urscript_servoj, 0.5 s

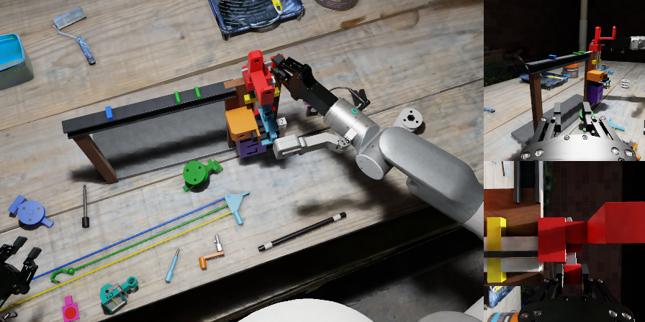R joints 43 67 -49 -112 -17 12 3, 574 -193 342, 90 44 0, 0 -1 100, 22. L joints -14 99 53 -96 -107 -44 -63, 390 342 286, 60 -78 17, -79 -61 0, 27. Camera 119 34 1067, 37 -12 -92, -31 -95 0
servoj([0.7533, 1.1707, -0.8543, -1.9511, -0.3034, 0.2111, 0.0567]) # right
rq_move(175) # right
servoj([-0.2444, 1.7294, 0.9313, -1.6707, -1.8657, -0.7677, -1.1039]) # left
rq_move(156) # left

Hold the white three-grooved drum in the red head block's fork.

servoj([0.7519, 1.1730, -0.8538, -1.9551, -0.3031, 0.2104, 0.0564]) # right
rq_move(134) # right
rq_move(157) # left
